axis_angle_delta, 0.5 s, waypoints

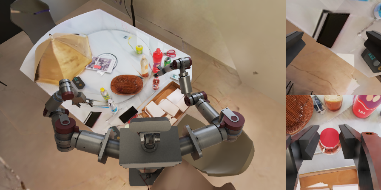R 579 -106 221, 39 27 -88, 57 -82 0, 29. L 320 453 218, 2 -3 -100, -1 -100 3, 82. Camera -197 25 1373, 46 -1 -89, -4 -100 -2

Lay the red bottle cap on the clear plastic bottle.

right position: -0.1 0.3 0.0; rotation: 0.12 -0.27 0.96 0.2; gripper: 0.0
left position: 0.0 0.0 0.0
